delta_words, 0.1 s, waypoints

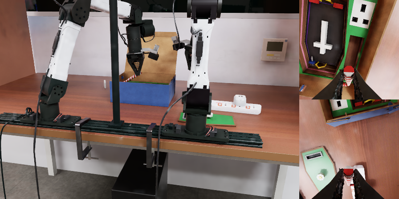R 171 196 1033, -15 98 12, 45 -3 89, 11. L -50 232 1099, 10 99 2, -6 2 -100, 12. Camera 367, 0 31 95, 100 -1 0

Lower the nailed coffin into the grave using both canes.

R left 1 tipaway 0 close 11 L left 2 down 23 near 3 tipnear 1 ccw 1 tipleft 3 close 12
